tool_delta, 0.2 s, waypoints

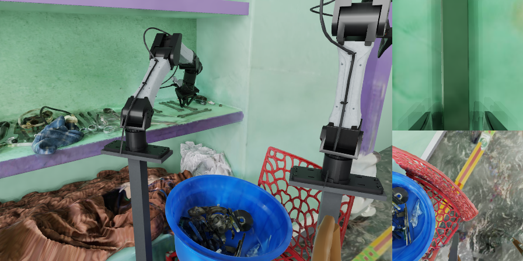R 482 47 877, 15 89 43, 93 2 -36, 98. L -55 326 1383, -17 90 41, 78 -13 61, 33. Camera 343, 0 32 95, 100 0 0

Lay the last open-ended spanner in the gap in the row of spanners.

R500500500 L520509459495500501501
